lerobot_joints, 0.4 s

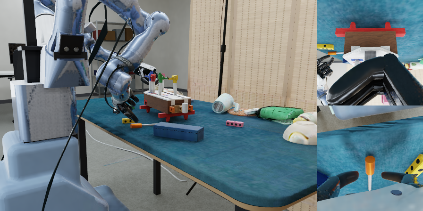R joints 65 -112 -48 -99 -64 101 -81, 229 -92 34, 42 -6 -91, 14 99 0, 37, tips -7 93 120, -23 121 145, -25 79 89, -39 79 74, -58 82 68. L joints -39 -76 -23 -82 75 29 -20, 461 165 127, -11 -81 -57, 99 -14 1, 18, tips 2 98 117, 24 114 143, 24 77 86, 39 75 74, 56 75 66. Camera -234 -966 266, 54 82 -18, 84 -55 0
{"right_j1.pos": 65.1, "right_j2.pos": -111.8, "right_j3.pos": -47.5, "right_j4.pos": -99.2, "right_j5.pos": -64.3, "right_j6.pos": 101.2, "right_j7.pos": -81.3, "right_grip.pos": 37, "right_thumb_x.pos": -7.3, "right_thumb_y.pos": 92.8, "right_thumb_z.pos": 119.9, "right_index_x.pos": -22.7, "right_index_y.pos": 121.3, "right_index_z.pos": 144.9, "right_middle_x.pos": -24.7, "right_middle_y.pos": 79.0, "right_middle_z.pos": 88.6, "right_ring_x.pos": -39.0, "right_ring_y.pos": 79.1, "right_ring_z.pos": 73.7, "right_little_x.pos": -57.6, "right_little_y.pos": 82.2, "right_little_z.pos": 68.1, "left_j1.pos": -38.6, "left_j2.pos": -76.3, "left_j3.pos": -22.7, "left_j4.pos": -81.9, "left_j5.pos": 75.2, "left_j6.pos": 29.0, "left_j7.pos": -20.4, "left_grip.pos": 18, "left_thumb_x.pos": 2.2, "left_thumb_y.pos": 98.3, "left_thumb_z.pos": 116.9, "left_index_x.pos": 23.7, "left_index_y.pos": 114.0, "left_index_z.pos": 142.6, "left_middle_x.pos": 24.2, "left_middle_y.pos": 77.4, "left_middle_z.pos": 86.5, "left_ring_x.pos": 39.5, "left_ring_y.pos": 74.9, "left_ring_z.pos": 74.3, "left_little_x.pos": 56.2, "left_little_y.pos": 75.2, "left_little_z.pos": 65.8}

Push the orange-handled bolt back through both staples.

{"right_j1.pos": 61.9, "right_j2.pos": -114.7, "right_j3.pos": -47.6, "right_j4.pos": -91.9, "right_j5.pos": -63.5, "right_j6.pos": 98.8, "right_j7.pos": -78.8, "right_grip.pos": 36, "right_thumb_x.pos": -7.3, "right_thumb_y.pos": 92.8, "right_thumb_z.pos": 119.9, "right_index_x.pos": -22.7, "right_index_y.pos": 121.0, "right_index_z.pos": 144.8, "right_middle_x.pos": -24.7, "right_middle_y.pos": 79.0, "right_middle_z.pos": 88.5, "right_ring_x.pos": -39.0, "right_ring_y.pos": 79.1, "right_ring_z.pos": 73.7, "right_little_x.pos": -57.6, "right_little_y.pos": 82.2, "right_little_z.pos": 68.1, "left_j1.pos": -38.6, "left_j2.pos": -76.3, "left_j3.pos": -22.7, "left_j4.pos": -81.9, "left_j5.pos": 75.2, "left_j6.pos": 29.0, "left_j7.pos": -20.4, "left_grip.pos": 0, "left_thumb_x.pos": 2.2, "left_thumb_y.pos": 98.2, "left_thumb_z.pos": 117.0, "left_index_x.pos": 23.7, "left_index_y.pos": 113.3, "left_index_z.pos": 142.3, "left_middle_x.pos": 24.2, "left_middle_y.pos": 77.4, "left_middle_z.pos": 86.4, "left_ring_x.pos": 39.5, "left_ring_y.pos": 74.9, "left_ring_z.pos": 74.3, "left_little_x.pos": 56.2, "left_little_y.pos": 75.2, "left_little_z.pos": 65.8}
